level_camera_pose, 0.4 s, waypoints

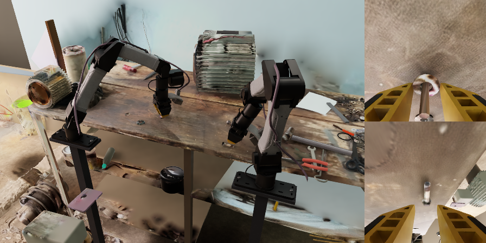R 195 695 1001, -40 91 12, -29 0 -96, 27. L -102 710 1234, -4 100 0, 44 2 -90, 33. Camera 735, 0 52 85, 100 1 0
R549674500460591512471500404027 L475678559496600500544502410033

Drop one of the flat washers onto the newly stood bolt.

R549674500460591512471500404028 L474679559496600500544502410046
